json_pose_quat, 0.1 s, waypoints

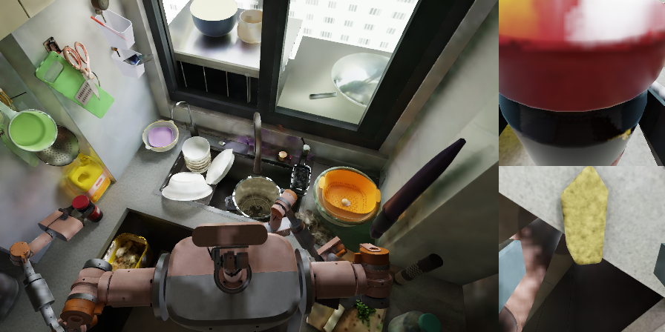R 253 -154 284, -2 0 -100, 25 -97 0, 78. L 420 673 328, 86 -41 -31, -43 -90 1, 67. Camera -173 -20 1507, 56 -4 -83, -4 -100 2
{"right": {"position": [0.253, -0.154, 0.284], "rotation": [0.001, 0.992, 0.124, -0.010], "gripper": 0.078}, "left": {"position": [0.420, 0.673, 0.328], "rotation": [0.134, 0.791, -0.175, 0.570], "gripper": 0.067}}

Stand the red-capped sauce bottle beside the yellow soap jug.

{"right": {"position": [0.255, -0.152, 0.262], "rotation": [0.001, 0.992, 0.123, -0.010], "gripper": 0.068}, "left": {"position": [0.420, 0.673, 0.317], "rotation": [0.133, 0.792, -0.177, 0.570], "gripper": 0.050}}
